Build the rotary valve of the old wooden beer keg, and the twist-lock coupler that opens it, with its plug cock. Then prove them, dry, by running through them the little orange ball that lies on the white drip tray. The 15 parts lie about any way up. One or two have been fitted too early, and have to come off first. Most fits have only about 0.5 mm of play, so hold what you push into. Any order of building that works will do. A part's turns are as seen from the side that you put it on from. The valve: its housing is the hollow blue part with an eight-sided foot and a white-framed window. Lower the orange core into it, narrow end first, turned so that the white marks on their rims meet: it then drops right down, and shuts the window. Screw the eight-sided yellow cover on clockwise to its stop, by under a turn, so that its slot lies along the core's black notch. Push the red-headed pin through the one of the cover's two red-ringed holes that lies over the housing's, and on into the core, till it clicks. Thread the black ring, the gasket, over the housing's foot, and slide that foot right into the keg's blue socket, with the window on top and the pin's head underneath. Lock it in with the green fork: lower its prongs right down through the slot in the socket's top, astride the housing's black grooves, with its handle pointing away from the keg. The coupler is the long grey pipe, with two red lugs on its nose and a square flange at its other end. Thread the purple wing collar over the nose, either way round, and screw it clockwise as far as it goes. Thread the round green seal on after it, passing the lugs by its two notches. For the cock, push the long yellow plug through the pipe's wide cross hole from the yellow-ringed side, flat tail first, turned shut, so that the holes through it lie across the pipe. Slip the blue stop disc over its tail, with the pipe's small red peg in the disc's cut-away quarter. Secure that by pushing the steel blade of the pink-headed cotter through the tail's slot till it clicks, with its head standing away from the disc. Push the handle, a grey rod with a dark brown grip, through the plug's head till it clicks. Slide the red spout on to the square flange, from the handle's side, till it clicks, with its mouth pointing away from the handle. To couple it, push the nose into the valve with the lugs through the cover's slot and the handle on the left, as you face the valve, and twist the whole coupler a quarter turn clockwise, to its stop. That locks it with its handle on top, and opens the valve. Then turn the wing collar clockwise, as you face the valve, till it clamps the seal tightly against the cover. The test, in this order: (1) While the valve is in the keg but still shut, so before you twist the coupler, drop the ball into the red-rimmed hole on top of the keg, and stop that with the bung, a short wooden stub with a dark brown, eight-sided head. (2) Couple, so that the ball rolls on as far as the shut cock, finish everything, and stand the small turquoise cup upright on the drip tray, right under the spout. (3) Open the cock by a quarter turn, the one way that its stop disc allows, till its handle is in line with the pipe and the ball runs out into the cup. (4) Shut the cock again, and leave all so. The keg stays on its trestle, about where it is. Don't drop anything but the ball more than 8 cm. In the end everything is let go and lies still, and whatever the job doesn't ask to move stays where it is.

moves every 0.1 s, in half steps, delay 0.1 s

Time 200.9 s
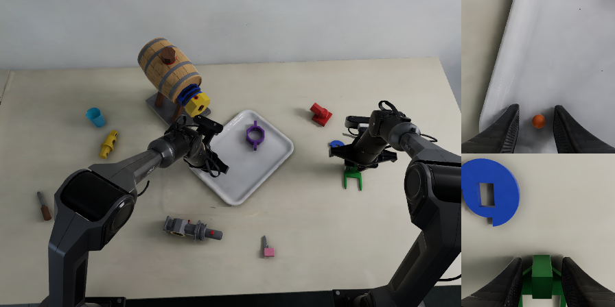C564 R586712344501600502599499488035 L486711350513596524586501450031

hold
hold
R498498501502500499471 L501502497500500500469
R498498501502500499471 L501502497500500500469
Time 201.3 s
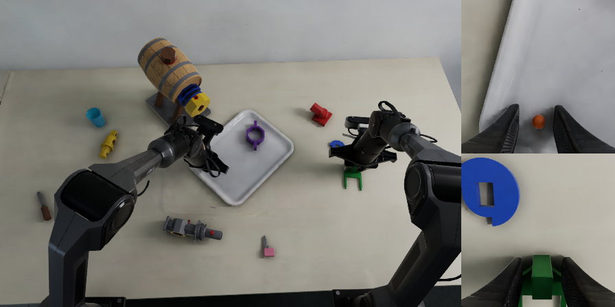C564 R586712344501600502599499488028 L486711351513596524586501449023

R501498502500500500485 L498502496498498501484
R501498502500500500493 L498502496498500501491
R500498500500500500493 L498502496498500501491
R500498500500500500493 L498502496498500501491
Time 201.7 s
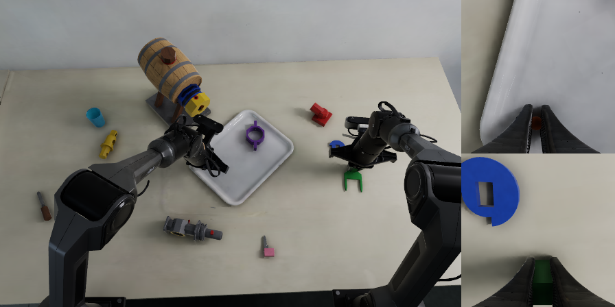C564 R586712344501600502599499488014 L486711351513596525586501449009

L498502496
L498502496
L498502496
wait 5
R500480500 L499482498
R500460500 L500464500
R477444508508494503490 L490460498497492497491
R455438517516488506490 L480454500496484495491
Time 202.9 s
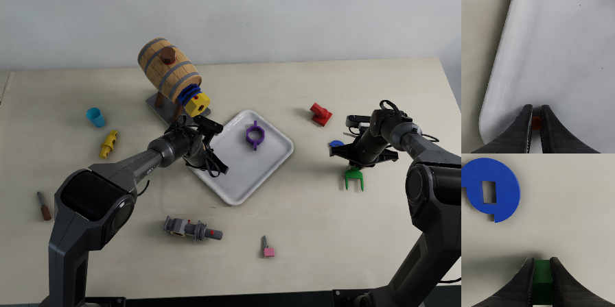C564 R586710344501600502599499488014 L485711350513597523586501449009

R459454516515490504490 L488456507501486493491
R447464519520488507490 L479466507498480490491
R436470523525488509490 L471478504495474489491
R439474524525488509490 L470484500493472490491
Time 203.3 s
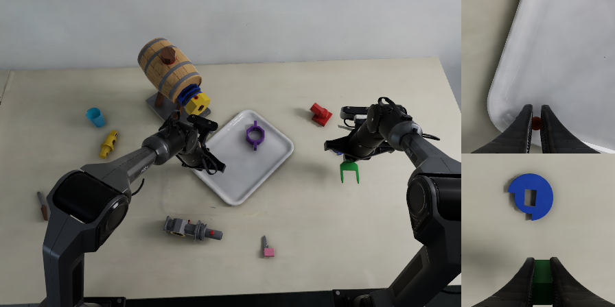C564 R579701347499599512600502495014 L482709347512598517590496456009

R434468535532488508490 L468484501493468490491
R432464540536488508490 L467482499495466489491
R446470536531492506490 L472482501498472490491
R445466539535492506490 L470484500496470491491
